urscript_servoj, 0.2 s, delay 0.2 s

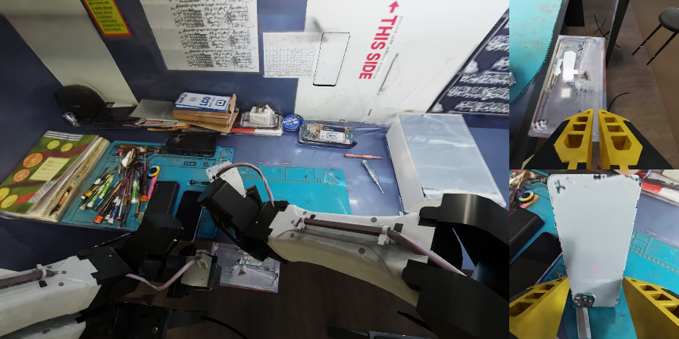R joints 62 117 70 -3 21 23, 284 103 49, 60 36 -71, 51 -86 -1, 67. L joints -32 70 7 -1 36 48, 109 128 -3, 0 -69 -72, -100 -2 2, 4. Camera 56 -2 560, 53 9 -84, 10 -99 -5
servoj([1.0863, 2.0339, 1.2141, -0.0530, 0.3731, 0.4100]) # right
rq_move(73) # right
servoj([-0.5600, 1.2136, 0.1200, -0.0091, 0.6334, 0.8317]) # left
rq_move(244) # left

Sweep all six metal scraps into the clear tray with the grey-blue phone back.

servoj([1.1812, 1.9054, 0.9985, -0.0216, 0.4382, 0.5064]) # right
rq_move(126) # right
servoj([-0.5687, 1.2012, 0.1125, -0.0030, 0.6358, 0.8294]) # left
rq_move(255) # left
